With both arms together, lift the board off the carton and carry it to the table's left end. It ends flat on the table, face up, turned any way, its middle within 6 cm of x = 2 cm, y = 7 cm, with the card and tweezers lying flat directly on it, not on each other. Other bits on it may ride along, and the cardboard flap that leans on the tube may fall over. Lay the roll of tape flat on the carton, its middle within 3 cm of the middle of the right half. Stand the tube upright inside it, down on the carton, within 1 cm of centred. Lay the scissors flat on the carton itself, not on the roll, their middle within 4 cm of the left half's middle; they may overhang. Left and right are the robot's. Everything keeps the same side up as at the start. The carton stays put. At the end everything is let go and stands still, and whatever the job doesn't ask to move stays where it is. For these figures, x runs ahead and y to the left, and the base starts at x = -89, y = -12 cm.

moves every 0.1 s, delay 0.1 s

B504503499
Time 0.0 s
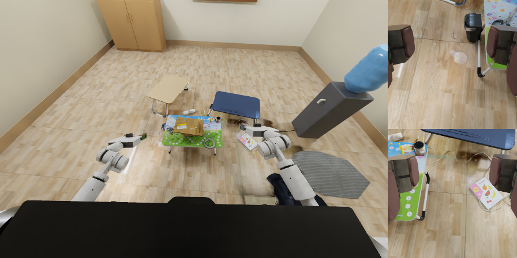C553 R612706411504568573600498496101e615647250 L391726400498569572600502501102e388650239 E500554

R495501498 L500496503 B508506499
R495501499 L499496503 B511510498
R497501499 L499496502 B514512498
R497501499 L500498501 B515513498
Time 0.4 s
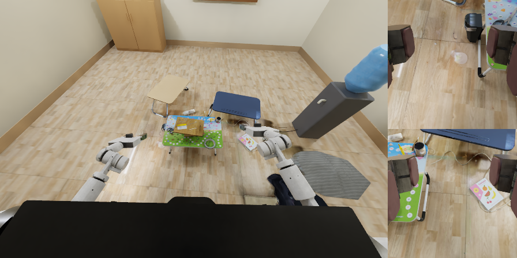C554 R608706409504568573600498497101e612646248 L388726398498569572600502501102e385649236 E500554

R497501499 B515513498
R498500499 B515513498
B515513497
B515513497
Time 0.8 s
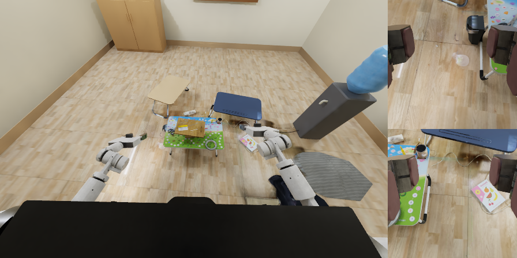C554 R612706410504568573600498496101e615647248 L392726399498569572600502501102e388650237 E500554

B516513497
B516513497
B516513498
B516513498
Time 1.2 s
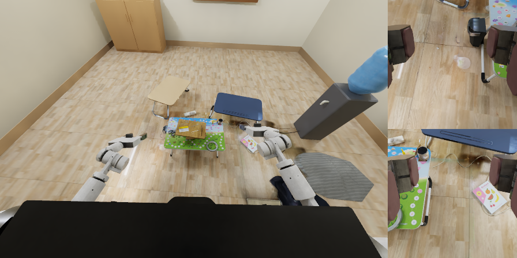C553 R607702414504568573600498496101e610643252 L387722403498569572600502501102e383646241 E500554

B515513498
B515513498
B515513497
B515513497
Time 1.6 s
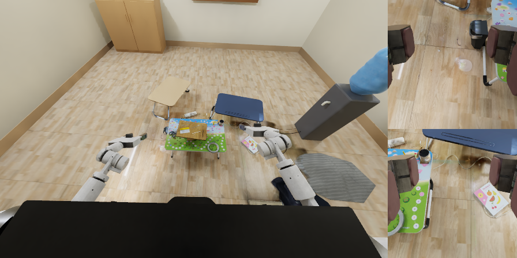C553 R612704413504568573600498496101e615644251 L392724401498569572600502501102e388647240 E500554

B516513497
B516514497
B516514497
B515514497
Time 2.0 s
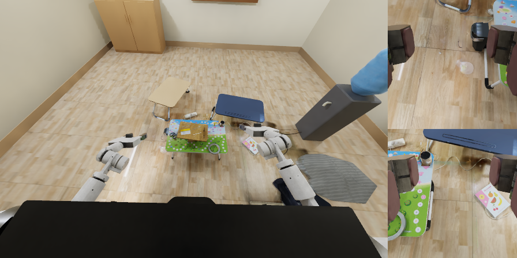C554 R612707410505568573600498496101e614647248 L392727401499569572600502500102e387650239 E500554

B515513497
B515513498
B515513498
B516513498
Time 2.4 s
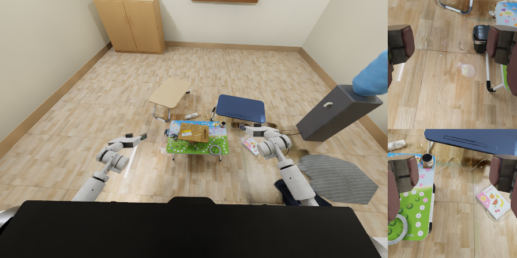C553 R608705414505568573600498495101e610646252 L388726405499569572600502500102e383649243 E500554

B516513497
B516513497
B515513497
B515513497
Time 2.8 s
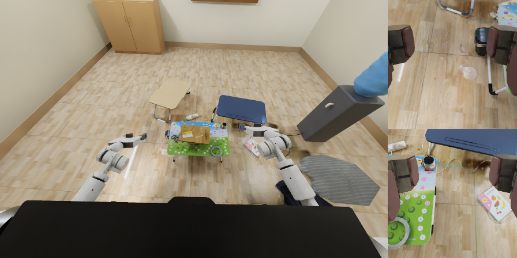C554 R612705411504568573600498496101e615646250 L392725401498569572600502501102e388649239 E500554

B515513497
B515513498
B516513498
B516513497
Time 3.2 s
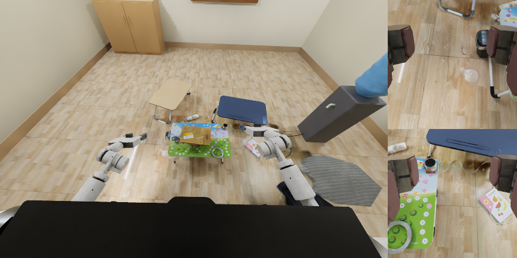C554 R609708413504568573600498496101e612649252 L389728402498569572600502501102e385652240 E500554

B516513497
B515513497
B515513497
B515513498
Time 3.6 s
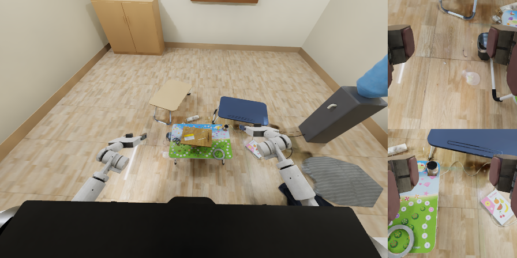C554 R613710411505568573600498496101e615651249 L393730401498569572600502500102e388654239 E500554

B515513498
B515513498
B515513497
B515513497
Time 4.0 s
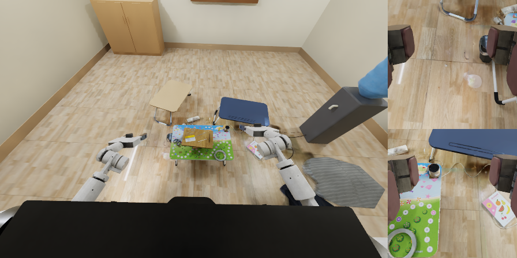C553 R608702409504568573600498497101e612642248 L388722396498569572600502502102e385645235 E500554

B516513497
B516514497
B516514497
B516514497
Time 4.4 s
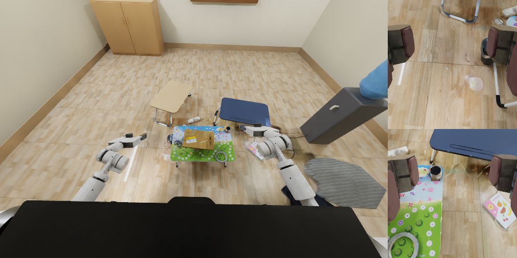C554 R611703408504568573600498496101e613644247 L390723398498569572600502501102e386647236 E500554

B515513498
B515513498
B515513498
B515513497
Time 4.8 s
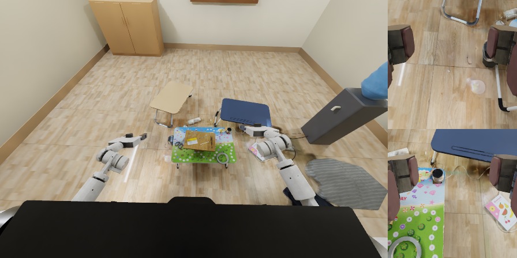C554 R614707412504568573600498496101e617648251 L394727401498569572600502501102e390651239 E500554

B515513497
B516513497
B516513497
B516513497
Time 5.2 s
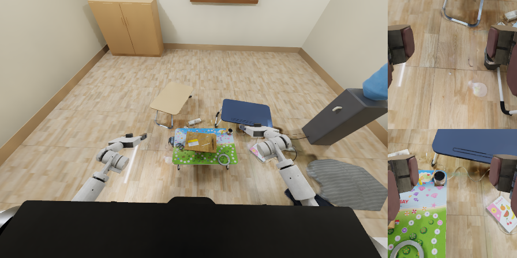C554 R608704412504568573600498496101e611645250 L388724401498569572600502501102e384648239 E500554

B515513498
B515513498
B515513498
B515513497
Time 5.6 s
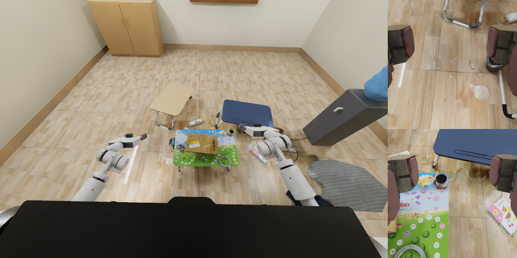C554 R611706411504568573600498497101e616646249 L391726398497569572600502502102e389649236 E500554

B515513497
B516513497
B516513497
B516514497
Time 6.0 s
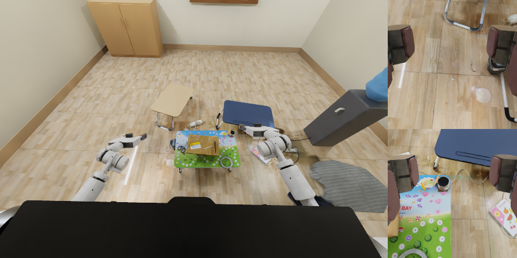C553 R613706412504568573600498496101e615646251 L392726401498569572600502501102e389649239 E500554

B515514498
B511510498
B508507499
B504504499
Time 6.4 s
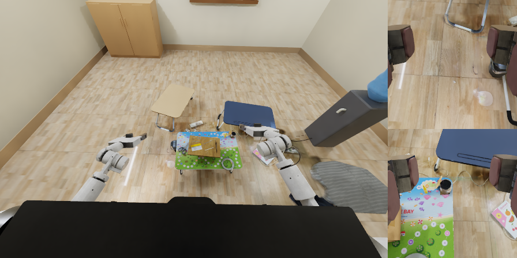C553 R612707418503568573600498498101e617648257 L392727404497569572600502502102e390651242 E500554

hold
hold
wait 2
R499501499500501500500 L501501500499500500500
R498502498499502501500 L501502500497501500500
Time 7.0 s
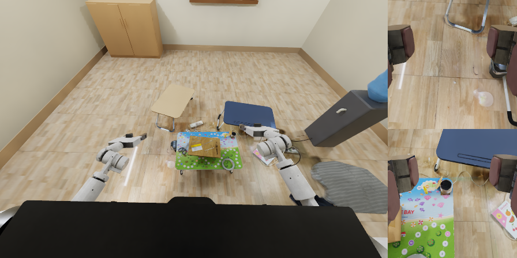C553 R613707409505568573600498496101e615648248 L392728399498569572600502501102e388651237 E500554

R497505496498504502500e510497504 L503504501494502500500
R496506495498506503500e512497504 L505506501491502501500
R496507493497506502500 L507507503489502501500
R494508492497507503500 L508508503488503501500
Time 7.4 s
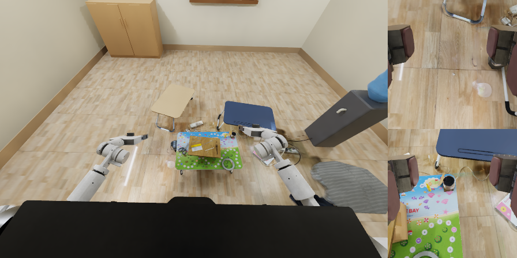C553 R611710407507570571599501489101e616648248 L395730398499576564600502498102e386650246 E500554

R492508493497508504500 L507507504488503501500
R492509492497508504500 L507507504488503501500
R492509492497508504500 L507508504488503501500
R493509491497508504500 L507508503487503501500
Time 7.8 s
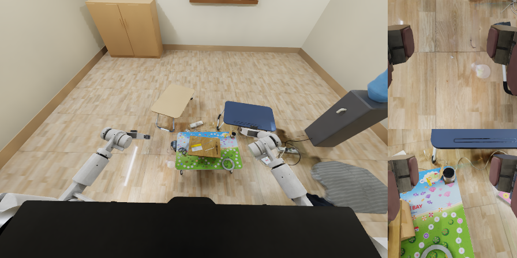C553 R608714403512574566597506476101e609648250 L398736398501588547600503493102e385645266 E500554

R492508492497508504500 L507507503487503501500
R492509492496508503500 L507507504488503500500
R493509492496508503500e493498508 L508508503488503500500
R492508493497508504500e496498507 L507508503487503501500
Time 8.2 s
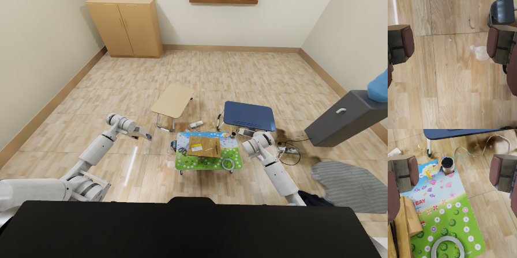C553 R606718399515578561593509465101e603648252 L400740398501595532599502489102e386637283 E500554

R493508493497507504500 L508507503487503501500
R494508492497508504500 L508507503488503501500
R493508492497508503500 L508507503489503501500
R492509492497508503500 L507507503489503501500
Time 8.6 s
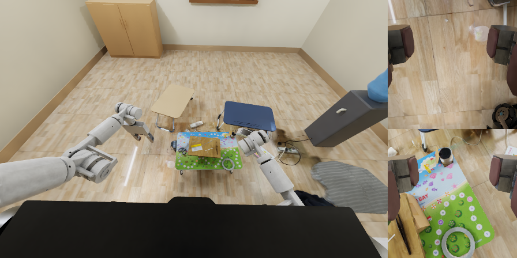C553 R604722396518581555588513454101e600648255 L404745398501599513599501484102e393621303 E500554

R492509492497508504500e498515514 L507506503492503501500
R493510493497508504500e502520516 L504504501496502501500e514478525
R498504498499504502500 L503503502496502501500
R496505497499504502500 L505507502497502500500
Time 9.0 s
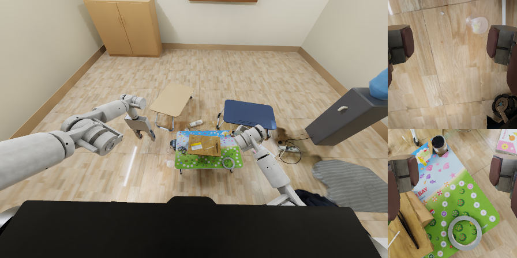C554 R598717390519585549581515444101e595645258 L403739396500600505598500481102e400596315 E500554

R494509494497507503500 L505511501498503500500e496517505
R492510493497508504500e499509516 L507512501499503500500
R493509494497508504500e504509515 L504512501500503501500
R496509493497508503500 L506512499499503501500
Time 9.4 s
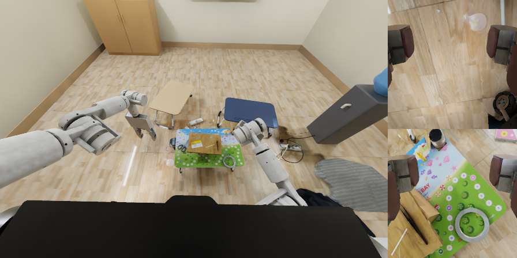C553 R597708395519588543574516434101e596639271 L408731403500600503597501477102e403590324 E500554

R494510494497508503500 L508513500499503500500
R493509492497508504500 L508511499499503500500
R493509494497508504500e503509514 L507512500500503500500
R493509492497508504500e506504515 L507512499499503500500
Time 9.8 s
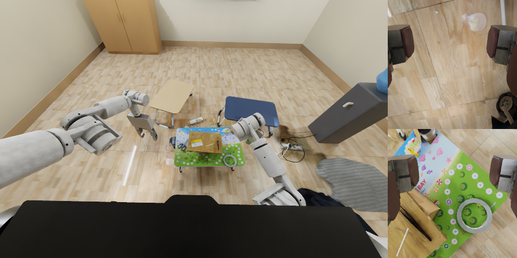C554 R593711385519591536563517424101e592640270 L410734399500600503596501472102e402593320 E500554

R496509494497508503500 L509514500500503500500e502510503
R495510493497508503500e499501510 L508513500e503502502
R493508493497508503500 L503510500500503501500
R495509492497508503500 L506511499499503500500
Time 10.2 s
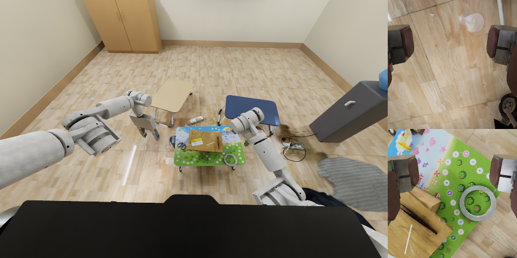C553 R593709383520593530552516416101e593636276 L415733401501600504594501467102e404592322 E500554

R494509492497508504500 L506512498499503500500
R493511493497508504500e504509513 L507513500499503500500
R494509492496508504500e507505513 L507511499499503501500
R497509494497508503500 L508512500499503501500
